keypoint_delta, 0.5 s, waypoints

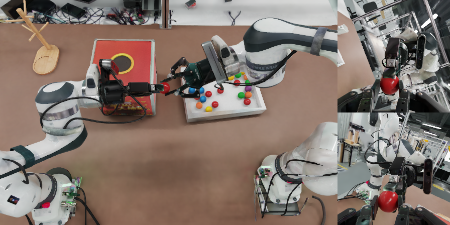R 2 553 316, -92 22 -32, -37 -33 87, 34. L -18 553 310, 99 0 11, 4 -94 -34, 34. Camera 1027, 2 92 38, 100 -2 0

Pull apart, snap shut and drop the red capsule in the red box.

R500500500507506485493494516 L500500500499532512501468488
